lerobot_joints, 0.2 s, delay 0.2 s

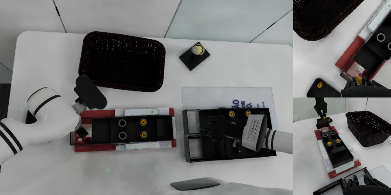R joints 11 67 -152 -115 -124 -15 161, 216 -101 109, 28 65 -71, 92 -39 0, 15. L joints -26 -55 -45 -112 -72 68 183, 221 322 111, 0 0 -100, -78 -63 0, 15. Camera 148 208 858, 22 -14 -97, -4 -99 14
{"right_j1.pos": 11.4, "right_j2.pos": 66.6, "right_j3.pos": -152.3, "right_j4.pos": -115.3, "right_j5.pos": -124.3, "right_j6.pos": -14.8, "right_j7.pos": 160.8, "right_grip.pos": 25, "left_j1.pos": -26.0, "left_j2.pos": -55.4, "left_j3.pos": -44.6, "left_j4.pos": -111.6, "left_j5.pos": -71.9, "left_j6.pos": 67.8, "left_j7.pos": 183.1, "left_grip.pos": 24}

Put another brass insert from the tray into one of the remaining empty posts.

{"right_j1.pos": 11.4, "right_j2.pos": 66.6, "right_j3.pos": -152.3, "right_j4.pos": -115.3, "right_j5.pos": -124.3, "right_j6.pos": -14.8, "right_j7.pos": 160.8, "right_grip.pos": 26, "left_j1.pos": -35.6, "left_j2.pos": -63.8, "left_j3.pos": -40.8, "left_j4.pos": -114.4, "left_j5.pos": -68.1, "left_j6.pos": 73.5, "left_j7.pos": 181.5, "left_grip.pos": 0}
